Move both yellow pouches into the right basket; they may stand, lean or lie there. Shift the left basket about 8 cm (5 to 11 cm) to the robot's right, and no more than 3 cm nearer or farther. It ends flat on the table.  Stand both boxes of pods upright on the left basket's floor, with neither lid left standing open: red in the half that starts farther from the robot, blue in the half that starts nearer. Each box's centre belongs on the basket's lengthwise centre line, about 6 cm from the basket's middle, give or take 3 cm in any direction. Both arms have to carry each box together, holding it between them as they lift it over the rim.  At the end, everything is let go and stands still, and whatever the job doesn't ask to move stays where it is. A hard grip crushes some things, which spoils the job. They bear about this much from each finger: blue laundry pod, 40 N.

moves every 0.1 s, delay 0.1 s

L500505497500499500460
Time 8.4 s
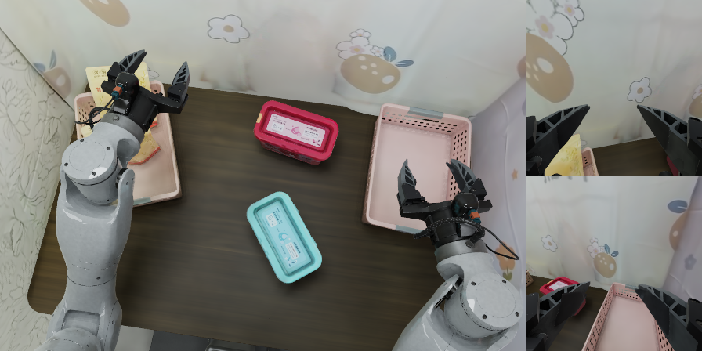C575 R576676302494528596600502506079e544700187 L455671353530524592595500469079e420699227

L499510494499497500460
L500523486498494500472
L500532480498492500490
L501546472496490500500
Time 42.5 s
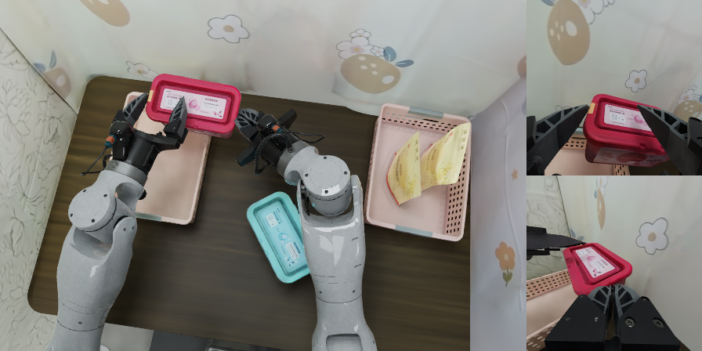C575 R482693334434532568571500570000e536696217 L447684339527516595594473477079e411699204

R439506500500490500500 L461512499498496500500
R450516499499491499500 L472522499497497501500
R468531496497494497500 L490537498494501501500
R480539495496496496500 L502545498492503501500
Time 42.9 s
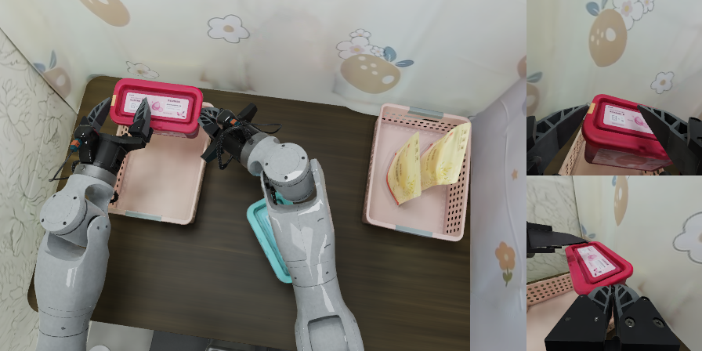C575 R466701336430536561565499576000e531694222 L432692340519520596595474486079e408698201

R486536495496497497500 L508542498492503501500
R488531495496498497500 L510536498493503501500
R488521495 L510525498496503500500
R487513495 L510518499498503500500
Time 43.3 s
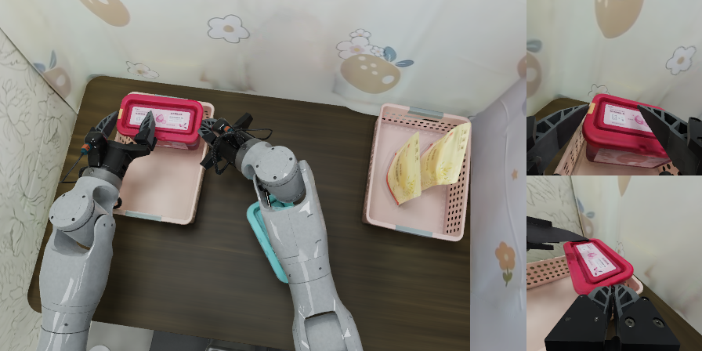C575 R466715336432543559565500576000e530694222 L431706340519529594596474489079e408698200

R488510495 L511513499499504500500
R488508495 L511512498500504499500
R488503495 L510506498500503499500
R488499494 L510504497499503499500
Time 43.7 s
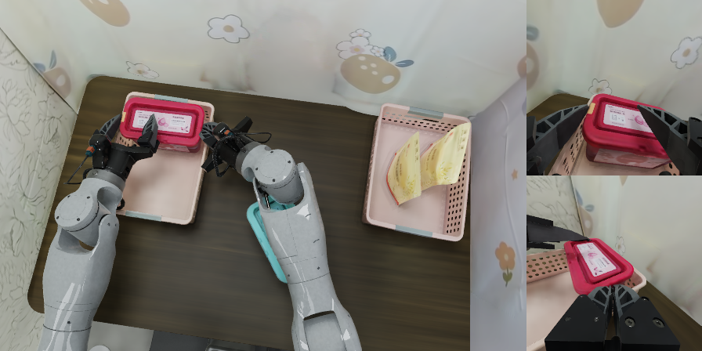C575 R466718336432543559565499576000e530694222 L431710340519529594596474488079e408698200

R488499494 L511502497499503499500
R488499494 L511502497500503499500
R488499495 L511502497500503499500
R488499495 L511502497499503499500
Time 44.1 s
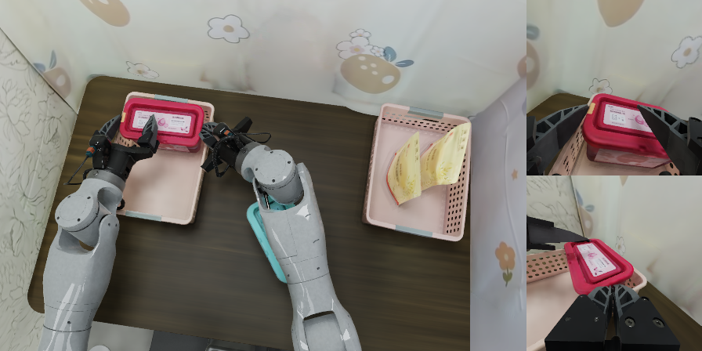C575 R466718336432543559565499576000e530694222 L431710340519528594596475489079e408698200

R488499495 L511502497499503499500
R488499494 L511501498499503499500
R489499494 L511501498500504499500
R489499495 L512501498500504499500
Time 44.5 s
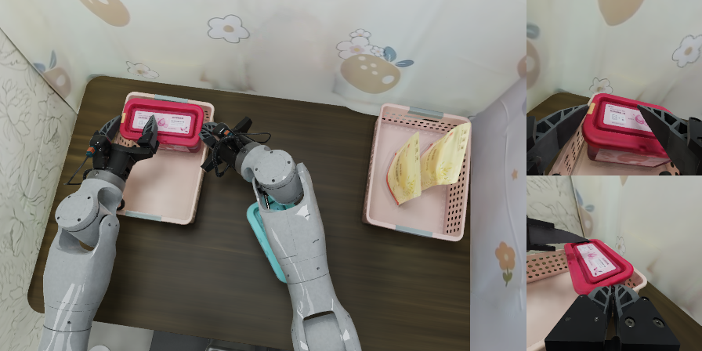C575 R466718336432543559565499576000e530694222 L431711340519529594596475489079e408698200

R488499495 L511501497500503499500
R488499495 L511500497500503499500
R489499494 L511500497499503499500
R489499494 L512500498499503499500
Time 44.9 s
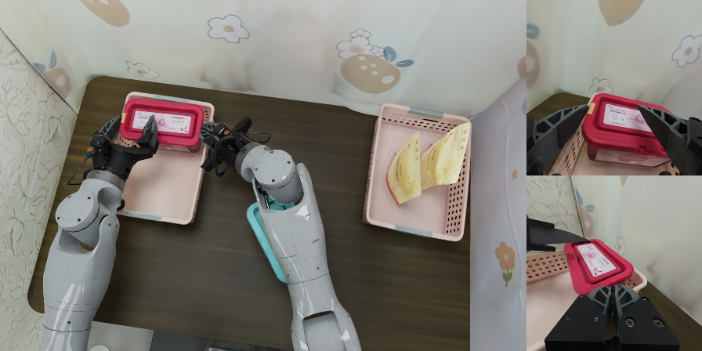C575 R465718336432543559565499576000e530694222 L431711340519529594596475489079e408698200

R489499495 L512500498500504499500
R489499495 L512500498500504499500
R489499495 L512500498500503499500
R492499494500499501500 L508500498500503499500
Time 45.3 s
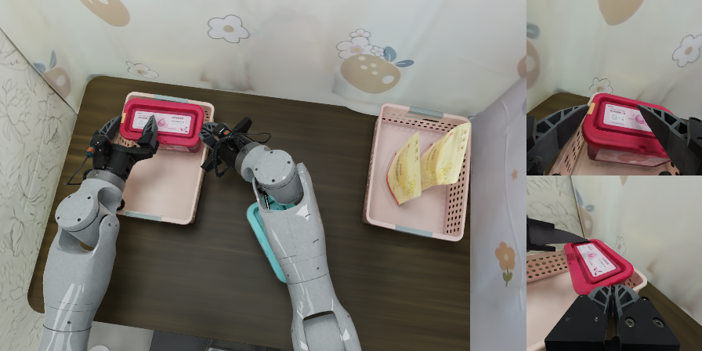C575 R465719336432543559565499576000e530695222 L431711340519529594596475489079e407698200

R496499494500501501500 L504500499
R499498493 L501499500
R501497494 L497498500
R505494492 L496491500
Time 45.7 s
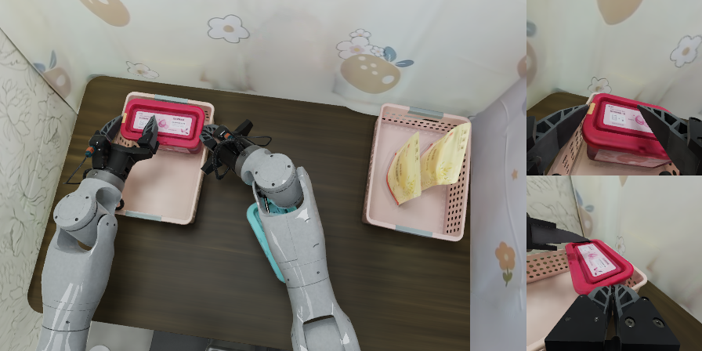C575 R466718334432542560566500575000e531696219 L431711340522529593595473486079e407698200

R509493490 L496485501
R520490478500501501500 L503480496501502501500
R528486467 L510478491502504501500
R534485455501502502500 L527487479502510500500
